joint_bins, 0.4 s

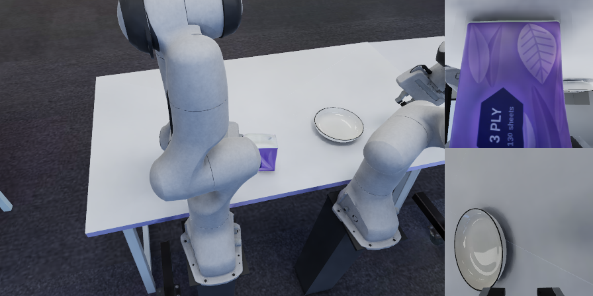R joints -149 50 91 -146 -22 116 26, 266 -497 131, 13 58 -81, -17 -79 -59, 22. L joints 8 7 -4 -168 -73 99 40, 203 80 85, -19 -97 -17, 98 -20 0, 53. Camera -426 304 827, 65 -14 -75, -21 -98 0

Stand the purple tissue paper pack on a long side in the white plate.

128 128 128 128 128 128 128 70 118 79 116 133 138 130 102 40
